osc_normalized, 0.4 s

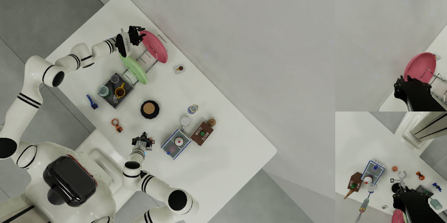R 277 -60 159, 29 20 -94, -58 82 -1, 12. L 632 281 175, 83 -12 -55, -49 -64 -59, 20. Camera 368 -105 1354, 6 4 -100, 68 -73 1

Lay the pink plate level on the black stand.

[0.000, 0.000, 0.000, 0.000, 0.000, 0.000, 1.00, 0.050, -0.010, -0.031, -0.004, -0.003, -0.013, 0.81]
